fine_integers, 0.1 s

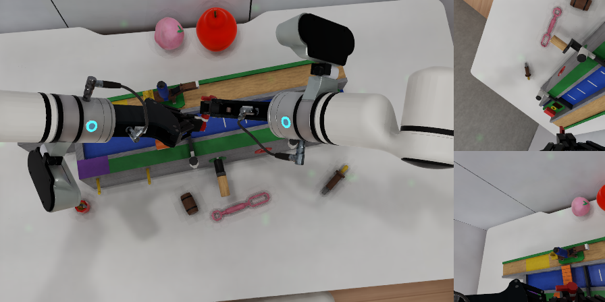R 396 43 290, 37 62 -70, 7 -76 -64, 11. L 380 70 279, 8 -78 -62, 78 44 -45, 5. Camera 165 48 932, 25 -3 -97, -12 -99 0
39598,4277,28976,-23930,869,-4878,1115,38036,7035,27926,10308,22680,-10351,512

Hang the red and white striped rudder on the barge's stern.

39354,3916,29217,-23971,880,-4832,0,38083,6972,27917,10308,22680,-10351,1778
